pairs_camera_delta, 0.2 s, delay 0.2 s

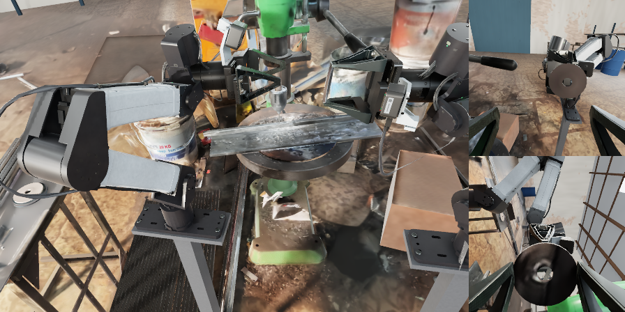R 174 -122 544, -100 -1 4, -1 -80 -60, 69. L 80 -160 606, 97 2 -25, -22 53 -82, 98. Camera 1065, -11 -78 -61

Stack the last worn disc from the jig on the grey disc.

R: position x=-2 y=-16 z=-11 rotation rx=+3.6 ry=-0.3 rz=+1.5 grip=-14 | L: position x=+22 y=+4 z=-36 rotation rx=+3.5 ry=+7.5 rz=+3.5
